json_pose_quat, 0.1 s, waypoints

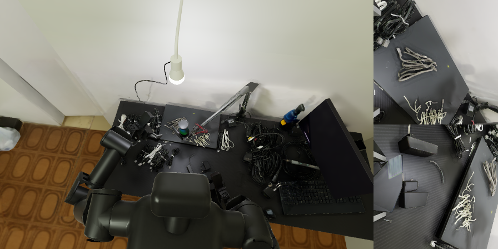R 237 -141 51, 62 34 -70, 48 -88 0, 66. L 463 173 156, 50 -50 -71, -71 -71 0, 107. Camera 4 -14 1261, 41 2 -91, 9 -100 2
{"right": {"position": [0.237, -0.141, 0.051], "rotation": [0.096, -0.893, -0.231, -0.373], "gripper": 0.066}, "left": {"position": [0.463, 0.173, 0.156], "rotation": [0.146, 0.853, -0.355, 0.353], "gripper": 0.107}}

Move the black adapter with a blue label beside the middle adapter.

{"right": {"position": [0.238, -0.138, 0.050], "rotation": [0.100, -0.892, -0.236, -0.373], "gripper": 0.026}, "left": {"position": [0.463, 0.174, 0.156], "rotation": [0.149, 0.852, -0.357, 0.353], "gripper": 0.106}}
